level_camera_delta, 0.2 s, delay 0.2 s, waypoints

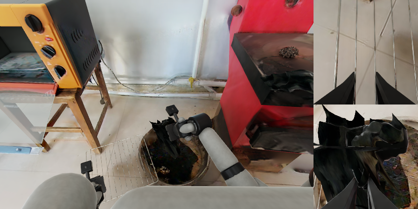R 57 609 428, -34 83 45, 88 12 45, 14. L -292 755 257, -20 80 56, 94 0 34, 26. Base. Camera 865, -1 70 71, 100 1 0

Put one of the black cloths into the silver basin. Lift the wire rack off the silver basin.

R493597488495508504486 L500499503500500500474 B500500500
